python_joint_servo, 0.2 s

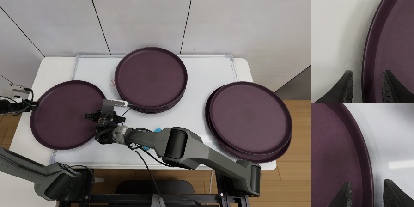R joints 73 147 -117 -48 45 109, 289 221 42, 62 26 -74, -2 -94 -34, 29. L joints 53 119 -72 -45 47 95, 337 563 53, 49 -19 -85, -22 -97 9, 26. Camera -1 -2 761, 42 -1 -91, -2 -100 0
right.servo_j([1.271, 2.563, -2.034, -0.844, 0.784, 1.905])
right.gripper.move(0.029)
left.servo_j([0.933, 2.079, -1.254, -0.791, 0.825, 1.666])
left.gripper.move(0.026)

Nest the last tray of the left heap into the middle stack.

right.servo_j([1.261, 2.584, -2.051, -0.851, 0.773, 1.915])
left.servo_j([0.921, 2.098, -1.246, -0.813, 0.800, 1.688])
